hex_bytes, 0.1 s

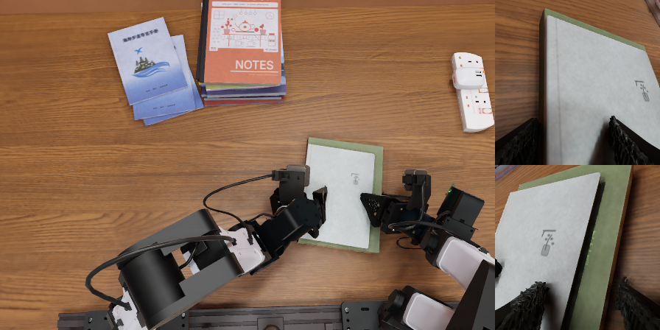R 274 867 218, -47 63 62, 85 50 13, 52. L 137 867 237, 50 55 67, 84 -48 -24, 52. Camera 897, 0 95 32, 100 0 0

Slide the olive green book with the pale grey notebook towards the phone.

80483E7C67E58087FB6C27E78448217F97F78056CB
